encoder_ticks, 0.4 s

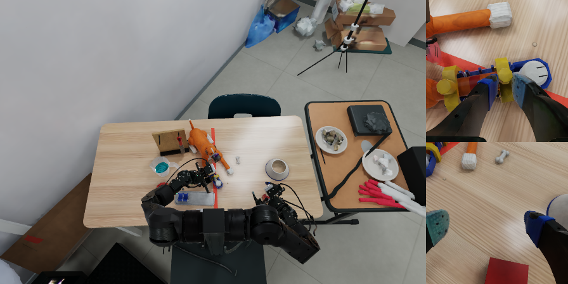R joints -24 46 -16 74 20 20 27, 230 -221 89, 76 47 -45, 55 -84 5, 75. L joints -34 -25 69 58 -28 -27 7, 305 1 48, 26 -67 -69, -93 -36 0, 13. Camera -122 -6 1276, 46 1 -89, -2 -100 -1
1778,2568,1864,2890,2279,2272,2360,75,1665,1765,2836,2703,1731,1740,2127,13

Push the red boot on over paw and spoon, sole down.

1734,2585,1877,2758,2285,2305,2492,76,1665,1765,2836,2703,1731,1740,2127,0
